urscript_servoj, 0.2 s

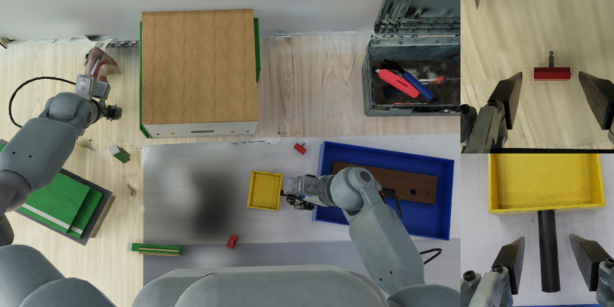R joints -77 66 12 92 -42 -17 -60, 248 -145 29, 6 34 -94, 98 -17 0, 44. L joints 22 -45 49 -55 -72 31 2, 513 367 31, 29 -8 -95, -25 -97 0, 54. Camera 133 31 1330, 18 -1 -98, -3 -100 0
servoj([-1.3457, 1.1442, 0.2018, 1.6037, -0.7305, -0.2928, -1.0438]) # right
rq_move(144) # right
servoj([0.3869, -0.7816, 0.8616, -0.9556, -1.2642, 0.5448, 0.0272]) # left
rq_move(119) # left

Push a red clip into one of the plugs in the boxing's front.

rq_move(141) # right
servoj([0.3720, -0.8004, 0.9115, -0.9204, -1.2894, 0.5164, 0.0362]) # left
rq_move(117) # left
